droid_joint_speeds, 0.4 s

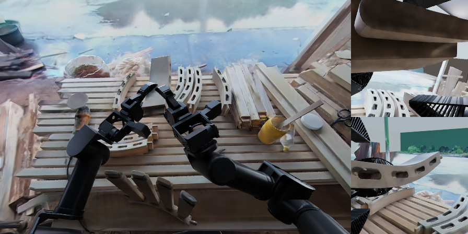R joints -38 -21 52 -120 -106 -39 -56, 580 11 298, 90 34 -29, -26 -14 -96, 105. L joints -42 25 -31 -73 -37 -28 -9, 663 25 277, 66 -74 8, -10 -19 -98, 34. Camera 163 36 761, 57 -11 -81, -19 -98 0

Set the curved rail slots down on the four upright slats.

[0.00, -0.01, 0.00, -0.01, 0.00, 0.00, 0.00, 0.00, 0.01, 0.00, 0.00, -0.01, 0.00, 0.01, 0.00, 1.00]
